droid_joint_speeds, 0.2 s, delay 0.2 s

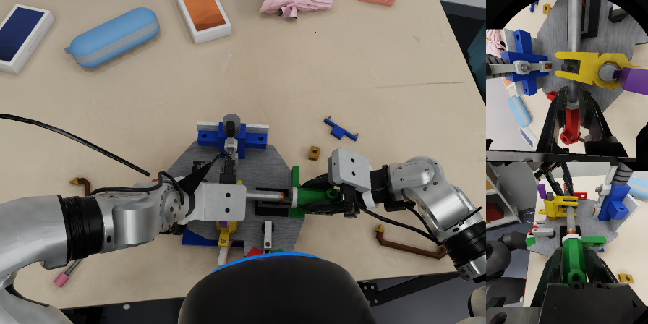R joints -28 -64 20 -4 39 16 64, 271 -106 105, 16 85 -50, 98 -18 0, 28. L joints -113 60 -109 -29 -56 37 -8, 295 50 106, 43 -34 -84, -86 15 -49, 16. Camera 37 23 696, 46 -5 -89, -11 -99 0

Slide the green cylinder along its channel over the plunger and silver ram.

[-0.06, 0.08, 0.06, -0.05, -0.03, 0.09, -0.09, 1.00, 0.00, 0.00, 0.00, 0.00, 0.00, 0.00, 0.00, 1.00]
